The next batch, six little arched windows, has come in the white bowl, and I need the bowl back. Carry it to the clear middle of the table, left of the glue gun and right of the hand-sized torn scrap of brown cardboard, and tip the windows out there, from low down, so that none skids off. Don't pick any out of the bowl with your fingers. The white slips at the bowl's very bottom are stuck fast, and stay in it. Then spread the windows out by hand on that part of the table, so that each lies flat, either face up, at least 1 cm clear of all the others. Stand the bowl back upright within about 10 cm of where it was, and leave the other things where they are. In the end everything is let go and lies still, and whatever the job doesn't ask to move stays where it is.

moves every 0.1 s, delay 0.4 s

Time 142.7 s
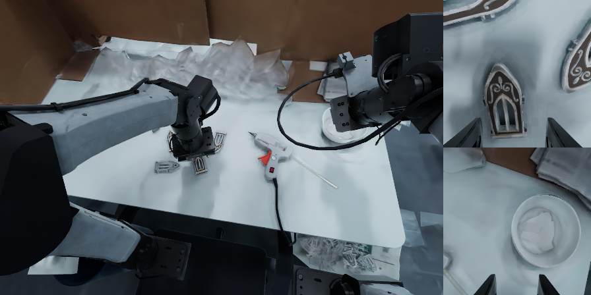C563 R561596319512587548598482509032 L472629314500600501599500512048

L488503511497530502500
L488503511497531502500
L488503511497531502500
L488503511497531502500
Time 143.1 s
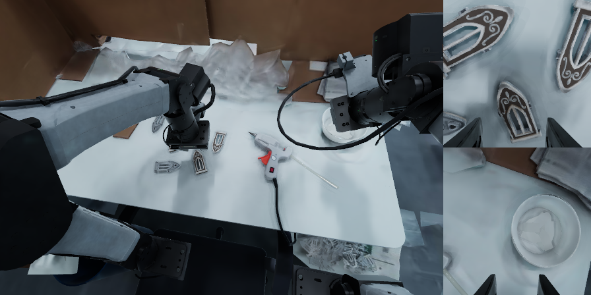C563 R561596319512587548598482509032 L471627318501600502599499489048

L488503511497530501500
L488504511497530501500
L489504511497530502500
L489504511497531502500
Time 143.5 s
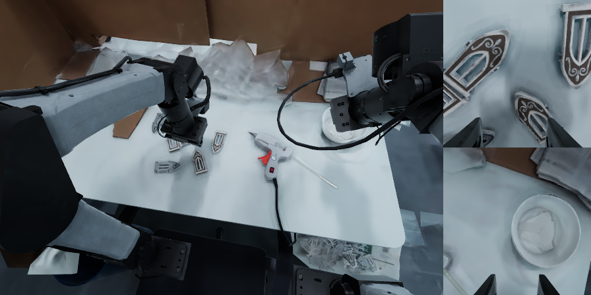C563 R561596319512587548598482509032 L469625322501600502592500462048

L489503511497530502500
L488504511496530501500
L488506511496530501500
L489512507497527501500
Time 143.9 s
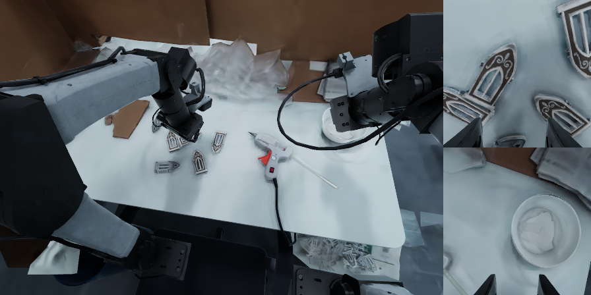C563 R561596319512587548598482509032 L467623326501600503578501438048

L491516502497524501500
L493516499496518501500
L494519497496513501500
L494521495496509501500
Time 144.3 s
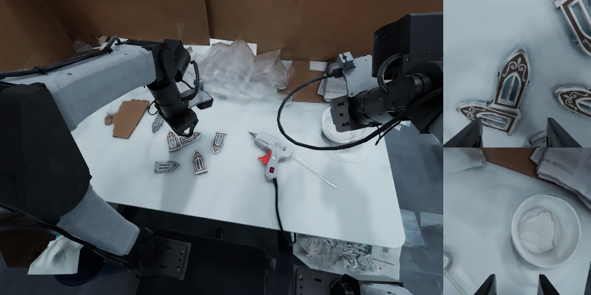C563 R561596319512587548598482509032 L465623330500600502559501419048

L494522492495507501500
L493524488494506502500
L494522489494505502500
L494520490494503502500
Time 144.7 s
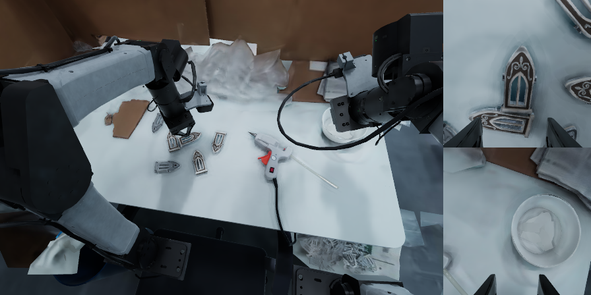C563 R561596319512587548598482509032 L465623331501600504546503411048

L494518491494502502500
L494517491494501502500
L494517490494501502500
L494516491495501501500
